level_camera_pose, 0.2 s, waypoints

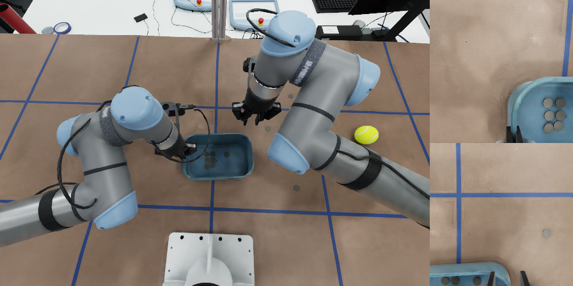R 116 515 272, 0 100 0, 100 0 -1, 35. L -108 579 177, 11 99 1, 99 -11 4, 7. Camera 647, 0 93 36, 100 0 0
R529629318500600500600500499035 L473645294511599501599489504007

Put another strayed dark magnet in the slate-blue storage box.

R547642341501600500600499498035 L473645294511599501599489504000
